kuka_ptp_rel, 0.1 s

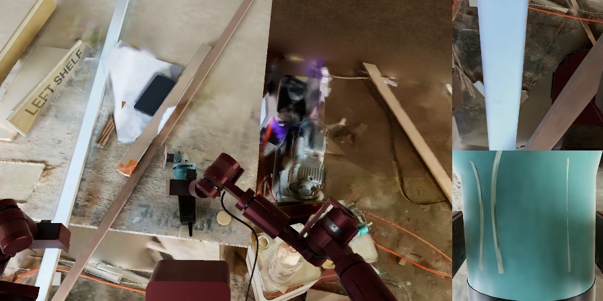R joints -4 108 34 -47 33 72 52, 530 70 33, 38 27 -88, 8 -96 -26, 63. L joints 18 69 -63 -112 -59 140 -57, 330 420 81, -2 1 -100, 2 -100 -1, 74. Camera 48 -46 1180, 47 0 -88, 1 -100 1

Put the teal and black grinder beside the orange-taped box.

R: PTP_REL {A1 0.02, A2 0.06, A3 0.05, A4 0.06, A5 -0.07, A6 0.07, A7 0.26}
R: GRIP(28.1)
